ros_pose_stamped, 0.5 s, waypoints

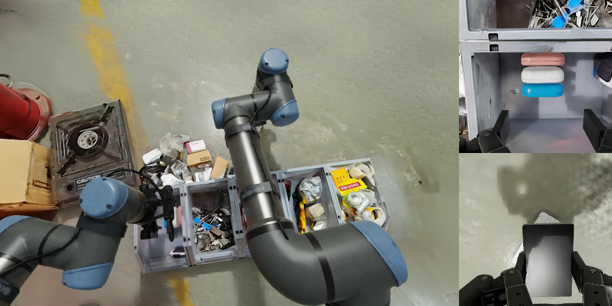R 808 -45 63, 1 4 -100, -53 85 3, 46. L 371 172 140, 2 -7 -100, -93 -38 0, 74. Camera 339 -56 912, 33 8 -94, 24 -97 0
right_pose: {position: {x: 0.8084, y: -0.0453, z: 0.0633}, orientation: {x: -0.277, y: 0.961, z: 0.018, w: 0.012}}
right_gripper: {position: 0.0461}
left_pose: {position: {x: 0.3710, y: 0.1716, z: 0.1403}, orientation: {x: 0.829, y: -0.558, z: 0.028, w: 0.020}}
left_gripper: {position: 0.0737}

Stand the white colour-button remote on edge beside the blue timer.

right_pose: {position: {x: 0.7018, y: -0.0074, z: 0.1582}, orientation: {x: -0.550, y: 0.806, z: 0.182, w: 0.122}}
right_gripper: {position: 0.0063}
left_pose: {position: {x: 0.4690, y: 0.1480, z: 0.2346}, orientation: {x: 0.782, y: -0.526, z: 0.277, w: 0.186}}
left_gripper: {position: 0.0742}
